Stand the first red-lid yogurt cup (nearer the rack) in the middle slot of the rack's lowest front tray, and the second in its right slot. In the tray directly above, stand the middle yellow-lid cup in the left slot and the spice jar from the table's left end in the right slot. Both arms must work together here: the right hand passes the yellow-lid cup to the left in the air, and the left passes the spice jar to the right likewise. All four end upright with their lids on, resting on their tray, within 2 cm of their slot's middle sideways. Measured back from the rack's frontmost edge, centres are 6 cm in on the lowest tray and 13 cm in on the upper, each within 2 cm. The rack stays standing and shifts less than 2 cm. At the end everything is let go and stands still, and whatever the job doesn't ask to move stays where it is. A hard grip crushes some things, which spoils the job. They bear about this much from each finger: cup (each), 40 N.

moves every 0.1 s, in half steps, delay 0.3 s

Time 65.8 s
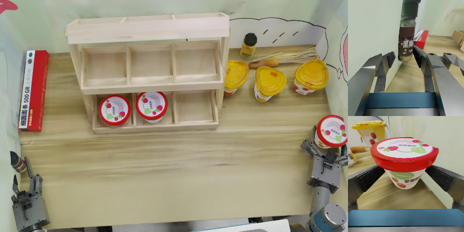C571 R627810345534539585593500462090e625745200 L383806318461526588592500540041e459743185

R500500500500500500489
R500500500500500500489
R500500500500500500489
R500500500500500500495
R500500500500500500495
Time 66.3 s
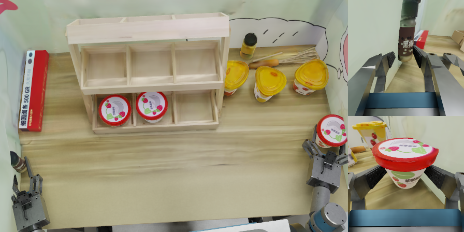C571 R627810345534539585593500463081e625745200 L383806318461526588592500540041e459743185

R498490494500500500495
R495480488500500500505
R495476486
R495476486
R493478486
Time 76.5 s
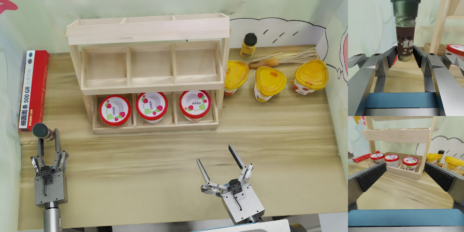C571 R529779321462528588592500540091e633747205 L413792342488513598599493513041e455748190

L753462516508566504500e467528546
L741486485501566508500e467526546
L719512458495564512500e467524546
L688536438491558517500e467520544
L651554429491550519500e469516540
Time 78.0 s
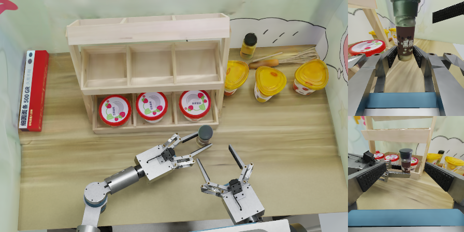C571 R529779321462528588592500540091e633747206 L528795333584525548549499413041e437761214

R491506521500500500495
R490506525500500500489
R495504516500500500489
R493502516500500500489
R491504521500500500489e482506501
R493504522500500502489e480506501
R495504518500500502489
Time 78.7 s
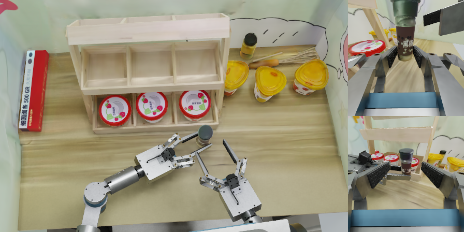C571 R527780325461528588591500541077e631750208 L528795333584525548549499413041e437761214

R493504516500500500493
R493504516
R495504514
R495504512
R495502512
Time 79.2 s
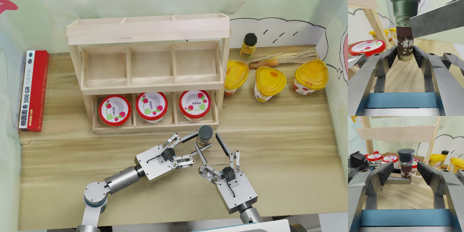C571 R525781330461528588591500541060e627751210 L528795333584525548549499413041e437761214

R495502512
R496502508e486500495
R498502506e486498493
R497502508
R497502508
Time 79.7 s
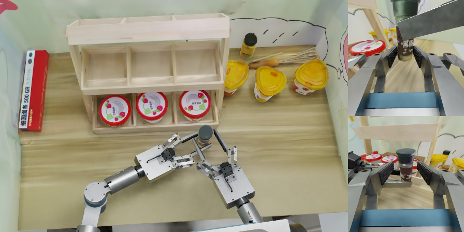C571 R524782333461528588591500541060e626753212 L528795333584525548549499413041e437761214

R498502506
R498502506
R498502504
R498502504
R498500504
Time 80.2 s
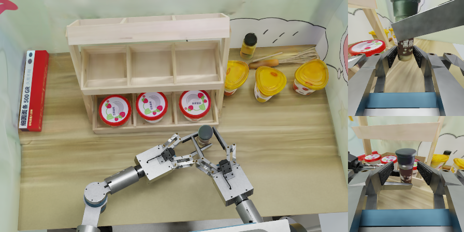C571 R523783335461528588591500541060e624753212 L528795333584525548549499413041e437761214

R498500504
R498502506e490498493
R498502506e488498493
hold
R500502504
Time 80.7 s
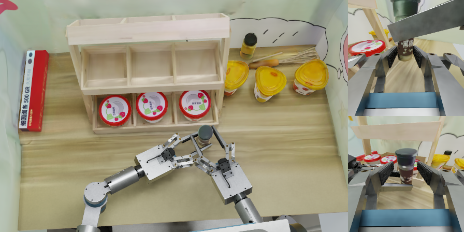C571 R522783336461528588591500541060e623754213 L528795333584525548549499413041e437761214

R498502506
R498500504
R498500504
hold
hold
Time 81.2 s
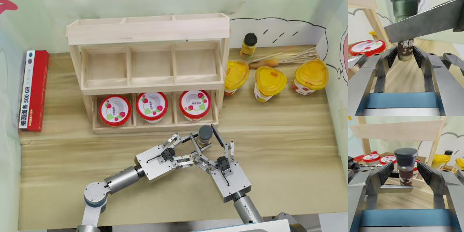C571 R522784337461528588591500541060e622754213 L528795333584525548549499413041e437761214

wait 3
R502500500500500500495
R504500500500500500495
R502502500500500500489
R500502500500500500489
R500500500500500500489
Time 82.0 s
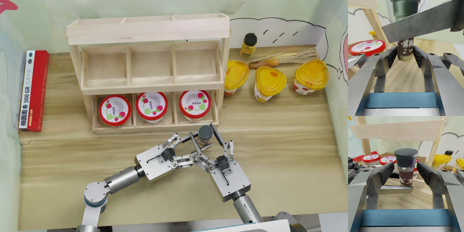C571 R522784338461528588591500541057e622754213 L528795333584525548549499413041e437761214

R500500500500500500489
R500500500500500500489
R500500500500500500489
R500500500500500500489
R500500500500500500495
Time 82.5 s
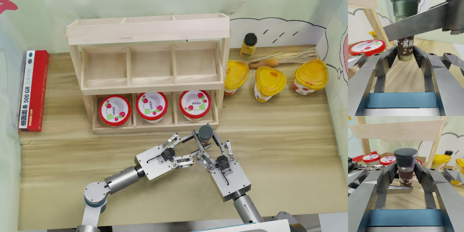C571 R522784338461528588591500541038e622754213 L528795333584525548549499413041e437761214

R500500500500500500495 L498500500500500500540
R500500500500500500495 L498500498500500500540
R500500500500500500505 L498500498500500500529
L500500500500500500509
hold
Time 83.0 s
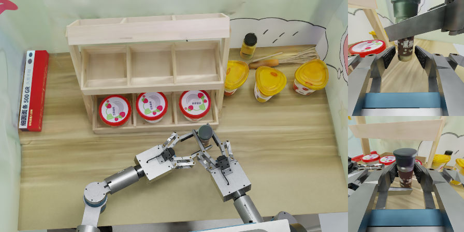C571 R522784338461528588591500541037e621754213 L527794333584525548550499413061e437761214

hold
R527444546512510499500e486504505
R598320630532530496500e459514519
R662236665545544493500e440518532
R605342589526526498500e465510520
R566416538514516499500e481504511
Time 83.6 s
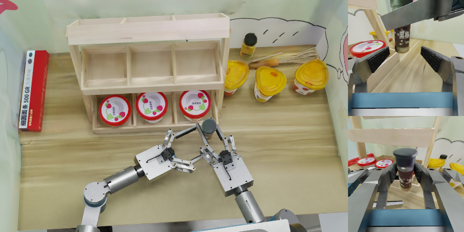C571 R528773346467522592594496534037e620755214 L527794333584525548550499413079e437761214

R543450523508510499500e488502507
R512482507
hold
hold
hold
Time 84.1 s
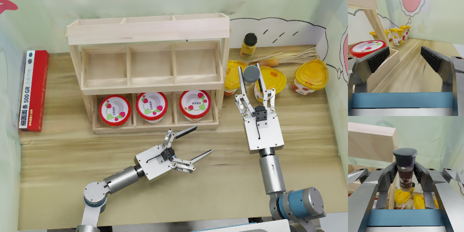C571 R551739366487504599598488513037e611758219 L527794333584525548550499413079e437761214

R484500505498500502500e489506513
R439500514496496506500e469518546
R388494521491490509500e449526583
R361486517489488509500e438524600
R363478507494486508500e442514597
R410482502498490502500e464506562
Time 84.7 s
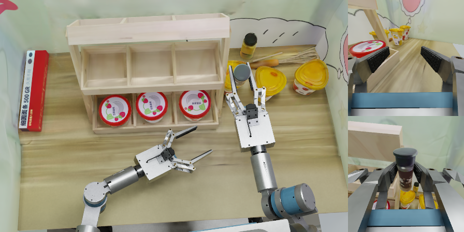C571 R542740368485507599598491516037e607759225 L527794333584525548550499413079e437761214

R464490502e484502525
R494496500
hold
hold
hold
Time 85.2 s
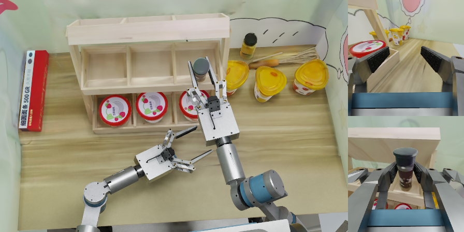C571 R518737369477511597597495524037e597762242 L527794333584525548550499413079e437761214

hold
R499502512 L495492492498500502514
R498504524504500502500 L487484487498500502514
R498504528508498503500 L485484485500500504510
R501502518 L491490489
R501508514500500500500 L493490490
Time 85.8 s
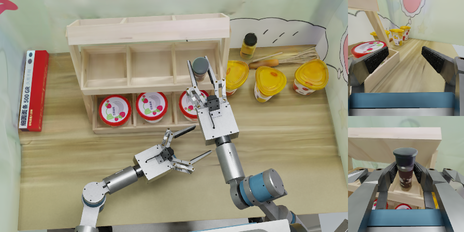C571 R517737370476510597597496524037e597762243 L526792333584525548550498413087e436761213

R499516516496500500500 L489484485498498504500
R499520518 L487484483
R499512514 L491490489
R499512512496500500500e490498501 L491490489500500502500
R501516514494500500500e488498503 L489486487500500504500
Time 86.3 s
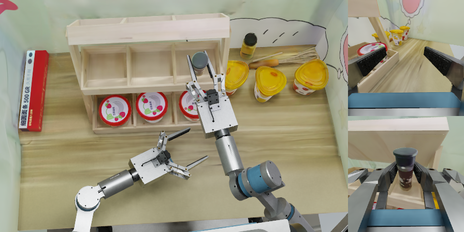C571 R517741376475509597597496525037e598763246 L524788329583528548550499414092e434761209

R499518514494500502500 L489486487
R499516512 L491490489500500504500
R499514510496500500500 L491490489
R499514508 L491490489498498502500
R499512508496502500500 L493492492
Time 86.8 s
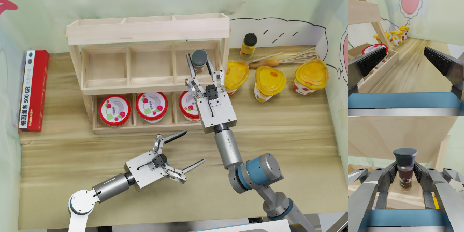C571 R517745379475513596597497525037e597763247 L521785326582530548551500414092e432760205

R500512506494500500500 L495492492
R500510506 L495492492500500502500
R500508506498500502500 L494494494
R500508504 L494496496
R500508504496500500500 L496496496
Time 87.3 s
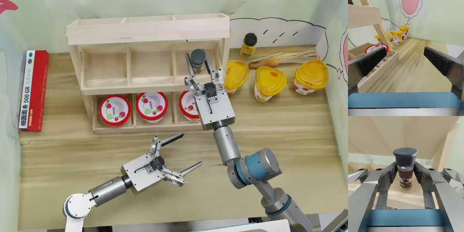C571 R517749381475517595597497525037e596763249 L519782323581532548551499414092e431760203

R502506504 L496494496498500502500
R500504504 L496494496
R500506502498500500500 L496496496
R500506502 L496498496
R500506504 L496498496
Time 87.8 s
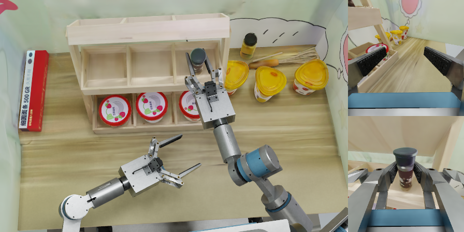C571 R517751382475519595597498525037e596762250 L518781322581534548551499414092e430759202

R500504504498500500500 L498496498
R502504502 L498496498500500502500
R500504502 L498498496
R500504502498500500500 L498498498
R500504502 L498498498
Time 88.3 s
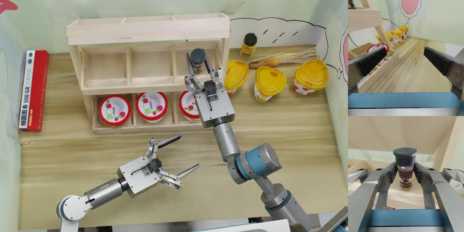C571 R517752383475520595597498525037e596762251 L517780321581534548551500414092e430759201

R500504502 L498496498
R500504502498500500500 L496498498
R500504502 L496498496
R500504502 L498498496500498502500
R500504502498500500500 L498496498
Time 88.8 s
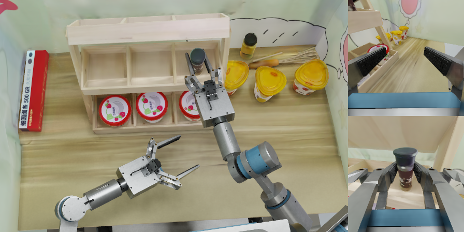C571 R517754383476522594597498525037e596762252 L516779321581534548551500414092e430759201

hold
hold
hold
hold
hold
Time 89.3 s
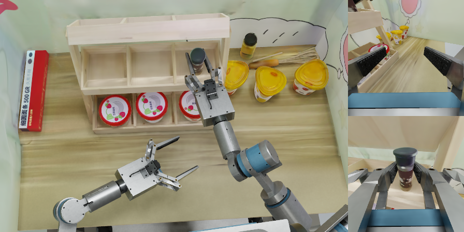C571 R517754384476523594597498525037e596762252 L516779320580535549552500415092e430759200

R500500500500500500531
R500500498500500500531
R500498498500500500522
R500500498500500500506
hold
hold
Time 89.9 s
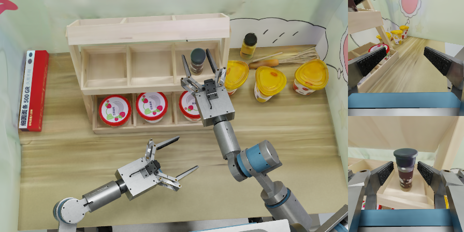C571 R517754384476523594597498525064e596762252 L516779320580535549552500415092e430759200

hold
R500500498500500502500e496500494
R502498494502500506500e495500480
R503494488503500508500e492498461
R507494482505502510500e490496443
R512496477507502514500e487492427
R518498471507500514500e487486413
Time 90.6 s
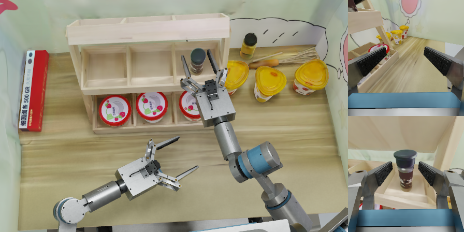C571 R517753383475521595597501526067e595762249 L516779320580535549552500415092e430759200

R524498465507502514500e486480405
R530502462507502514500e484472401
R535506456507500510500e484464399
R537510448507502508500e484456399
R536514444508500506500e482450405
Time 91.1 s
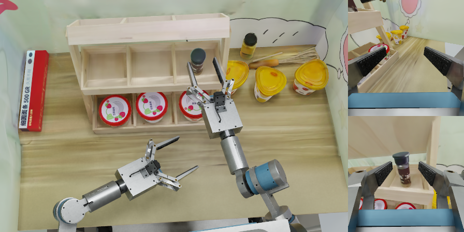C571 R522751376474510596596512525067e592758228 L516779320580535549552500415092e430759200

R532518440506498500500e484446411
R530520438504498502500e485444421
R526522442502496504500e488446433
R518522445e487450445
R513518451500496494500e491456455
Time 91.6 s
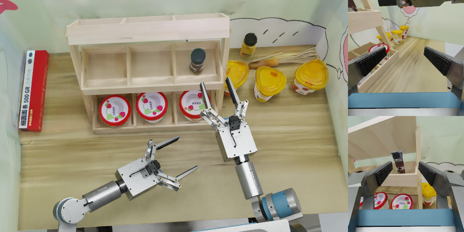C571 R530753362473502596595515526067e587746203 L516779320580535549552500415092e430759200

R510514463e494466468
R505510478500496498500e495480482
R503504492e498492494
hold
hold
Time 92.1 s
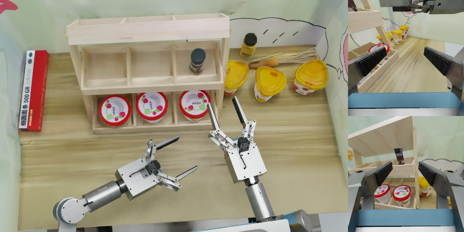C571 R534757350470501595594515530067e585736191 L516779320580535549552500415092e430759200

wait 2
R512514505500502496500e496500504
R541550523499502490500e495514518
R578594541497502484500e500532538
R611626553493502478500e505544552
R635644555487504479500e506548563
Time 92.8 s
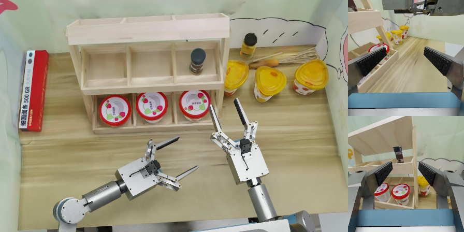C571 R537760350469502595594513530067e584736192 L516779320580535549552500415092e430759200

R645646547485504481500e506546567
R640632537483506487500e506540565
R615604523482506493500e507530553
R571562511488504497500e504518532
R526522504e501506512
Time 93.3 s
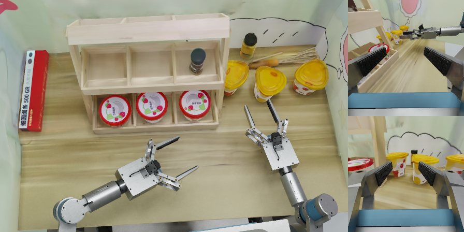C571 R570796363474517595597501526067e585746206 L516779320580535549552500415092e430759200

R502504500
hold
hold
hold
R497502512500500500526
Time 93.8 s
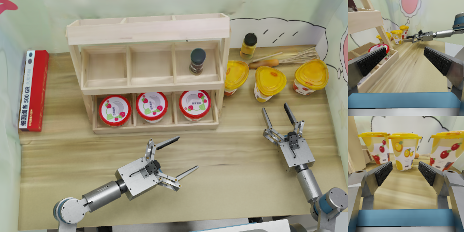C571 R583808365477524594597500523067e586750212 L516779320580535549552500415092e430759200

R492504524500500500526
R490504525500500500516e525514514
R495502514e534510502
R497504514
R493506522
R490504527
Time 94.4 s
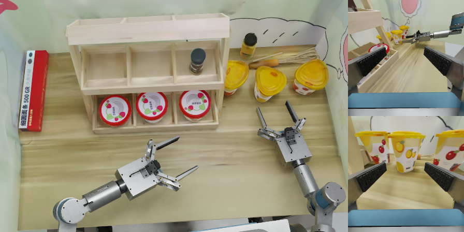C571 R581809369477524594597500524091e588752215 L516779320580535549552500415092e430759200

R495502516e523510510
R497502514e528510506
R497506520
R493504522
R495502518
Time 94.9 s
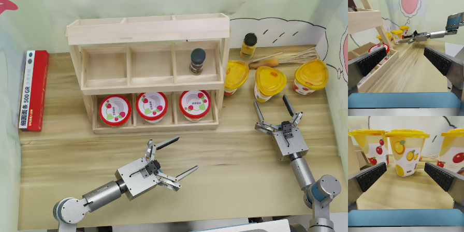C571 R579810374477524594597500524091e591754218 L516779320580535549552500415092e430759200

R495504516
R495504516e515508511
R497502514e519508509
R499502512
R497502512
